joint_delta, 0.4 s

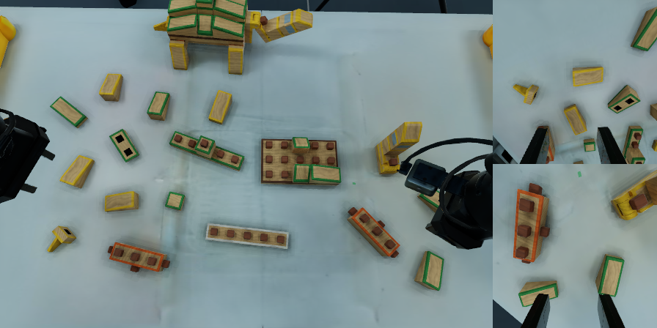R joints -37 -88 54 -121 -63 55 -94, 227 -335 105, 0 1 -100, 84 -54 -1, 47. L joints -23 71 -13 -118 64 88 -18, 279 333 152, 0 0 -100, 94 -34 0, 47. Camera 154 0 623, 29 0 -96, 2 -100 1

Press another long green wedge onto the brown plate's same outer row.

R517531498671429442453501 L500500500500500500500501
